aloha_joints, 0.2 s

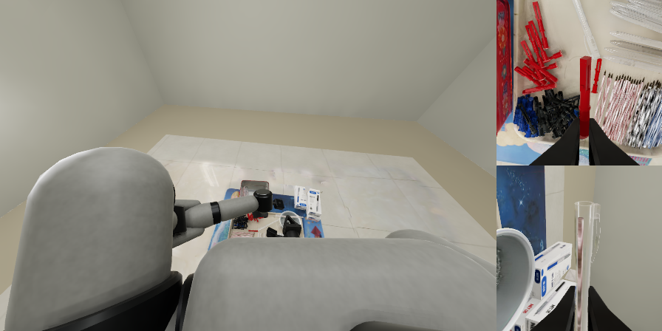R joints 46 27 -20 -114 -87 25 12, 359 -131 148, 95 -6 -31, 31 0 95, 8. L joints -21 23 -70 -102 -37 70 -59, 372 12 153, -2 -2 -100, -100 -8 2, 6. Torso joints 560. Base. Camera 66 61 808, 70 0 -71, 1 -100 0
[-0.363, 0.396, -1.213, -1.781, -0.645, 1.228, -1.029, 0.06, 0.799, 0.465, -0.351, -1.997, -1.518, 0.441, 0.208, 0.09, 0.560, 0.000, 0.000, 0.000]

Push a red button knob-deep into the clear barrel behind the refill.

[-0.363, 0.366, -1.226, -1.759, -0.645, 1.247, -1.029, 0.03, 0.799, 0.465, -0.351, -1.997, -1.518, 0.441, 0.208, 0.04, 0.560, 0.000, 0.000, -0.001]
